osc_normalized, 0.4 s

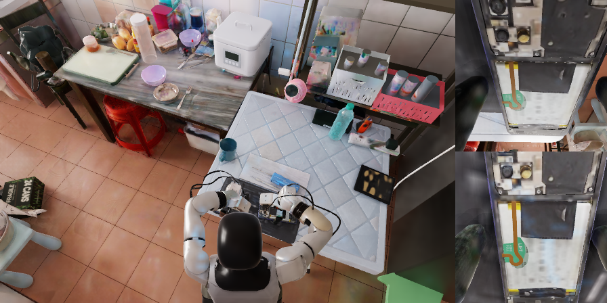R 271 -164 33, -2 14 -99, 98 -19 -5, 81. L 300 51 39, 2 21 -98, -92 38 6, 82. Camera -160 27 1158, 55 1 -83, -1 -100 -2

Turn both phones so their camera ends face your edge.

[-0.002, 0.004, 0.004, 0.003, -0.006, 0.008, -0.45, 0.005, -0.002, -0.001, -0.003, -0.009, -0.002, -0.45]
